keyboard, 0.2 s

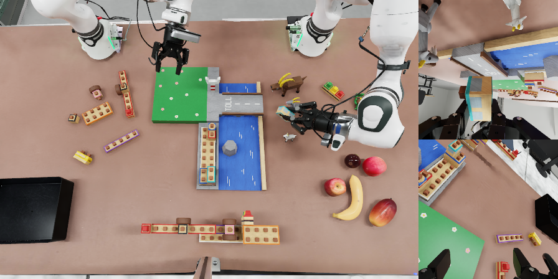R -174 825 563, -24 63 -74, -75 -60 -26, 84. L 290 887 417, -75 47 46, -47 10 -88, 32. Camera 1047, -2 94 33, 100 2 0

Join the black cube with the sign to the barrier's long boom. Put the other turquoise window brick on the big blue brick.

R> d17 r6 s2 k4 q1 j2 L> a27 r7 i2 q1 j2 x32
